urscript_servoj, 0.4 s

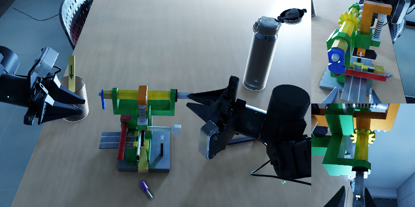R joints 8 111 55 57 -53 -90, 454 -97 165, 47 88 -2, 3 1 100, 19. L joints -1 125 105 -63 71 78, 436 142 158, 4 -95 -30, -99 -8 9, 32. Camera -58 -41 600, 75 3 -65, 5 -100 0
servoj([0.1359, 1.9345, 0.9570, 0.9970, -0.9237, -1.5670]) # right
rq_move(199) # right
servoj([-0.0177, 2.1798, 1.8333, -1.0955, 1.2371, 1.3580]) # left
rq_move(158) # left

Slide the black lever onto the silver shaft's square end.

servoj([0.0422, 1.8632, 0.9719, 0.7877, -0.9891, -1.6172]) # right
rq_move(200) # right
servoj([-0.0596, 1.8616, 1.5253, -0.8800, 1.0588, 1.0206]) # left
rq_move(161) # left
